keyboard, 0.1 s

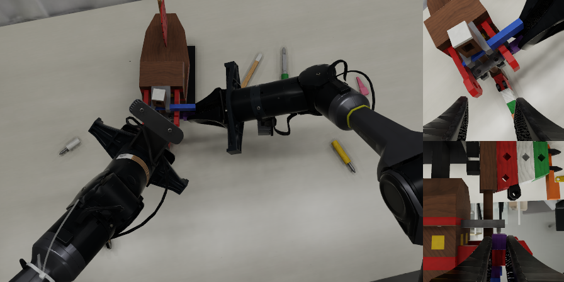R -26 770 321, -90 43 -1, 1 0 -100, 11. L -99 715 253, 10 77 63, 80 32 -51, 39. Camera 904, 0 94 33, 100 0 0

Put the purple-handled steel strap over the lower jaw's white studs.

R> d1 f2 x11
